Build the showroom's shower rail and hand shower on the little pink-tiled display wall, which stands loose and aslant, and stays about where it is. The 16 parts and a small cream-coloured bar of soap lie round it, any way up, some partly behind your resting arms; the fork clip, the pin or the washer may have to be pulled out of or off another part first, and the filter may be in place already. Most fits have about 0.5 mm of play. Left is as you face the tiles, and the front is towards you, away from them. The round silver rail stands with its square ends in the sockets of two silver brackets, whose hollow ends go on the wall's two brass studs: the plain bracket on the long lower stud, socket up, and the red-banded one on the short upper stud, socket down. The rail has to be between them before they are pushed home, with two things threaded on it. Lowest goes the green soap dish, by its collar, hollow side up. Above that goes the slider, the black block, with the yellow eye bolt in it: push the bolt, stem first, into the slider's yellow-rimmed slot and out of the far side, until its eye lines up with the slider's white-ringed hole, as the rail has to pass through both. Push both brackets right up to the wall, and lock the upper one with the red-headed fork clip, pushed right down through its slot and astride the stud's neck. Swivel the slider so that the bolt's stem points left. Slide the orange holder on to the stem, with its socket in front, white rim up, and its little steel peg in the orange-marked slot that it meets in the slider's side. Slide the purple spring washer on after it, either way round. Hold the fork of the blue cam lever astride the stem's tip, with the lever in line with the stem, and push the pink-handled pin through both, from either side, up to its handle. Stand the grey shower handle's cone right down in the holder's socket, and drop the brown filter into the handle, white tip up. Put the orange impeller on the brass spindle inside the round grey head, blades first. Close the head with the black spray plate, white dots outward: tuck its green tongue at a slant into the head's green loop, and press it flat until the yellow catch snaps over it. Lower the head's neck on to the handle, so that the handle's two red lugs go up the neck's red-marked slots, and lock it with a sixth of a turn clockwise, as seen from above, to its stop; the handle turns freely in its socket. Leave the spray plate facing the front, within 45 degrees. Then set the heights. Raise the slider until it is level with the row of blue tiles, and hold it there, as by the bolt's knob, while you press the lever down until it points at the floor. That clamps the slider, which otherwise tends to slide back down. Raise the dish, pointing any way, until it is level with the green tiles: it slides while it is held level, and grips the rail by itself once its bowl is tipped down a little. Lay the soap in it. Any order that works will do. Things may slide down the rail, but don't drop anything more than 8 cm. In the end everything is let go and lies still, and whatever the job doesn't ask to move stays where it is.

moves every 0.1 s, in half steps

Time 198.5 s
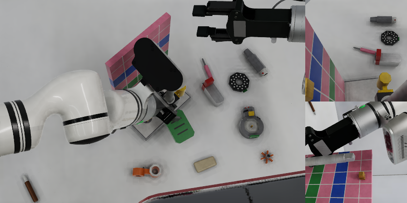C569 R519635338405524519477403510049e615588280 L508682319534586537567506426030e435589270

L500504500
L502504500
L502504500
L500506500
L500506500
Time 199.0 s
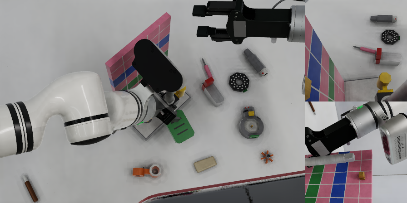C569 R519635338405524519477403510049e615588280 L508684319534586537567506426030e435589269

L500504500
L502504500
L500504500
L500504500
hold
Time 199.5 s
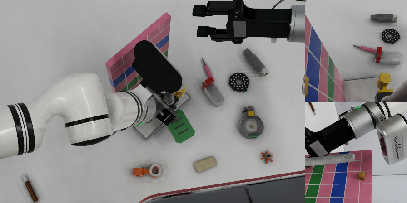C569 R519635338405524519477403510049e615588280 L508684319534586537567506426030e435590269

hold
Le499508494
Le499508494
hold
hold
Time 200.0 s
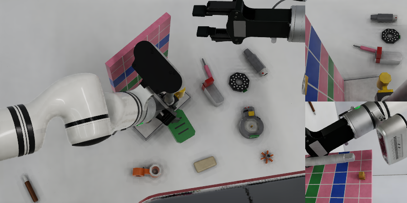C569 R519635338405524519477403510049e615588280 L508685319534586537567506426030e435591269

hold
R500500500500500500488 L500500500500500500514
R500500500500500500488 L500500500500500500512
R500500500500500500492 L500500500500500500510
hold
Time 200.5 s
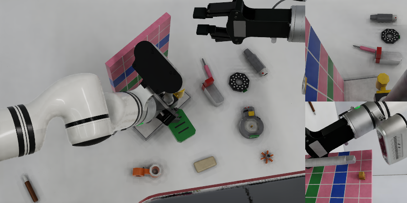C569 R519635338405524519477403510037e615588279 L508685319534586537567506426040e435591269

hold
hold
hold
R508498491507504497500 L498494498
R515496482511508494500 L495486493
R524498478513512492500 L491480492
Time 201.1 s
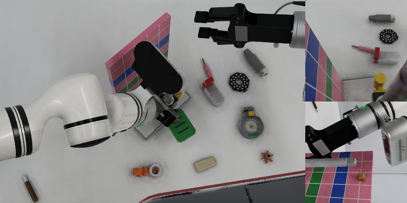C569 R520634335406525523476403506037e620587275 L508683318534586537567506426040e434590268

R526500480513512492500 L487480496
R524504480514514490500 L487478496
R523504482516516489500 L489478494
R523504482516514490500 L489480492
R525510482516516487500 L492488497
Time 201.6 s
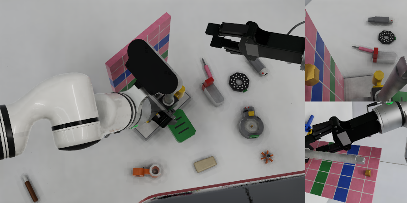C569 R525635330412528538467406495037e628587262 L506678316534586537567506426040e431588268

R525512482519520481500 L494496501
R516508487513514486500
R515512492513514486500
R519518493518516479500
R516522489516518474500
